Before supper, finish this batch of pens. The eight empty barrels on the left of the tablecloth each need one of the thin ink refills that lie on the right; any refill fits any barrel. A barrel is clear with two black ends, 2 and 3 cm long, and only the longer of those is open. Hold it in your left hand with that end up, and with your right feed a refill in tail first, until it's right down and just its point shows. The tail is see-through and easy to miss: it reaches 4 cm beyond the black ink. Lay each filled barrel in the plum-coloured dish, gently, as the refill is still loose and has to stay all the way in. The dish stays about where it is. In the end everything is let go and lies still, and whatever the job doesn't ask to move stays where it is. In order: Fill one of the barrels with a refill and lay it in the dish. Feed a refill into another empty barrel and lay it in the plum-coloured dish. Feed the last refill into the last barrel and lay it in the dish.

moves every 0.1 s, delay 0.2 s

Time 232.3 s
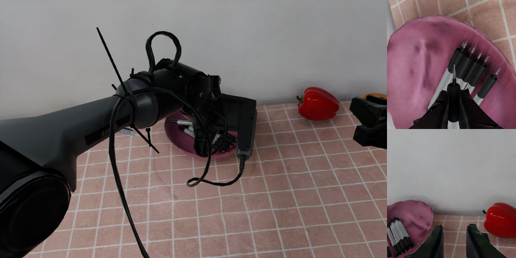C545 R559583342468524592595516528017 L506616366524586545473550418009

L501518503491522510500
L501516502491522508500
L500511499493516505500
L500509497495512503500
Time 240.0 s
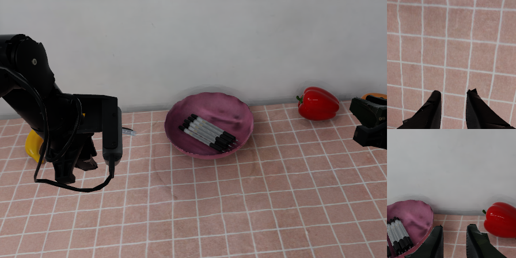C545 R559583342468524592595516528017 L451602335507598518512517402019

done
